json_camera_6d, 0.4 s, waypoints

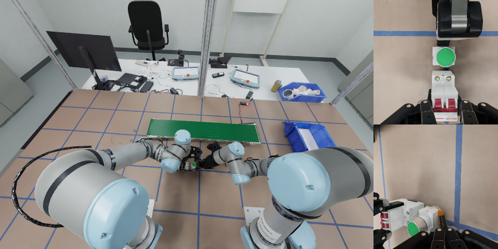R 70 269 949, -59 48 65, 80 42 43, 0. L -24 249 939, -2 63 78, -7 78 -63, 37. Camera 933, 2 -62 -78
{"right": {"position": [0.070, 0.269, 0.949], "rotation": [0.067, -0.775, 0.629, 0.804, 0.415, 0.426], "gripper": 0.000}, "left": {"position": [-0.024, 0.249, 0.939], "rotation": [0.997, 0.067, -0.030, -0.071, 0.776, -0.627], "gripper": 0.037}}

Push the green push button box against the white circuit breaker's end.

{"right": {"position": [0.061, 0.268, 0.950], "rotation": [0.067, -0.776, 0.627, 0.804, 0.414, 0.427], "gripper": 0.000}, "left": {"position": [-0.024, 0.249, 0.939], "rotation": [0.997, 0.067, -0.030, -0.071, 0.776, -0.627], "gripper": 0.000}}
